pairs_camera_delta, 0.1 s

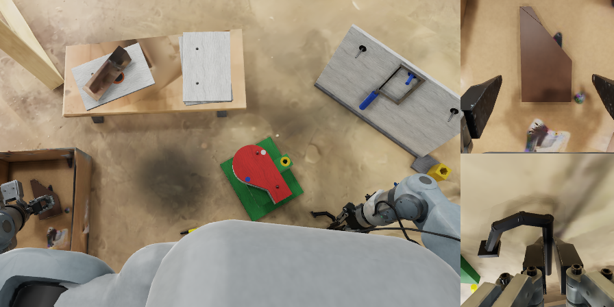R 279 212 1145, -47 40 78, 56 83 -9, 10. L -524 134 1117, -11 -9 99, 94 -32 7, 83. Camera 1190, 0 -20 -98

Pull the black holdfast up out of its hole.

R: position x=-1 y=+2 z=+9 rotation rx=-0.1 ry=-0.1 rz=+0.0 grip=-10 | L: position x=+0 y=+0 z=+0 grip=+1
